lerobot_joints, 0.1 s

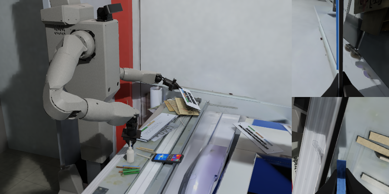R joints -45 -63 88 118 -1 -34 52, 318 -169 47, -15 24 -96, 96 27 -8, 12. L joints -28 32 41 -77 -50 -29 11, 356 795 83, 89 20 -40, -37 -15 -91, 4. Camera 936 -1583 896, -33 88 -34, 94 35 0
{"right_j1.pos": -44.9, "right_j2.pos": -63.3, "right_j3.pos": 88.1, "right_j4.pos": 118.0, "right_j5.pos": -0.9, "right_j6.pos": -34.4, "right_j7.pos": 52.4, "right_grip.pos": 13, "left_j1.pos": -28.4, "left_j2.pos": 31.7, "left_j3.pos": 41.1, "left_j4.pos": -77.2, "left_j5.pos": -50.1, "left_j6.pos": -28.6, "left_j7.pos": 10.6, "left_grip.pos": 4}

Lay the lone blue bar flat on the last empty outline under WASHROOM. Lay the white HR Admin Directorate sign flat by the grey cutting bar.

{"right_j1.pos": -44.8, "right_j2.pos": -63.5, "right_j3.pos": 88.0, "right_j4.pos": 118.2, "right_j5.pos": -1.4, "right_j6.pos": -34.5, "right_j7.pos": 52.2, "right_grip.pos": 0, "left_j1.pos": -28.3, "left_j2.pos": 31.6, "left_j3.pos": 41.2, "left_j4.pos": -77.0, "left_j5.pos": -50.0, "left_j6.pos": -29.1, "left_j7.pos": 9.6, "left_grip.pos": 0}
